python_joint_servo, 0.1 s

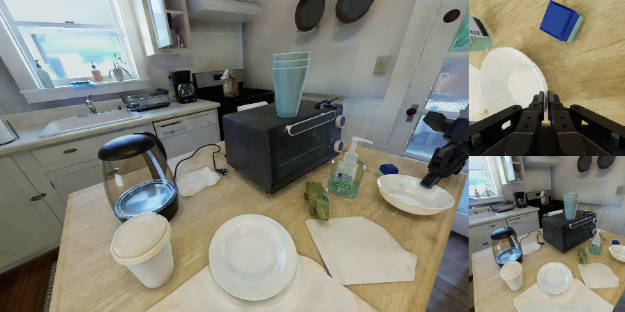R joints -242 -82 130 -118 -69 -46, 355 -191 52, 17 46 -87, -30 -82 -49, 5. Camera 379 412 351, 70 -54 -47, -63 -77 -7
arm.servo_j([-4.223, -1.427, 2.268, -2.055, -1.201, -0.801])
arm.gripper.move(0.005)

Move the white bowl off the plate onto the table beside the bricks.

arm.servo_j([-4.225, -1.433, 2.261, -2.040, -1.202, -0.803])
arm.gripper.move(0.026)
